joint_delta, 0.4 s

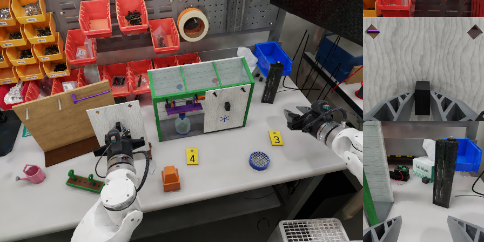R joints 25 3 -33 -101 85 11 3, 579 -402 152, 93 19 -33, 20 -98 0, 46. L joints 77 -61 -64 -132 -51 38 64, 541 188 179, 97 15 -18, 15 -99 2, 14. Camera -8 10 774, 69 -3 -73, -8 -100 -3

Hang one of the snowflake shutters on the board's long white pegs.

R500500500500500500500499 L544561421495474473455486
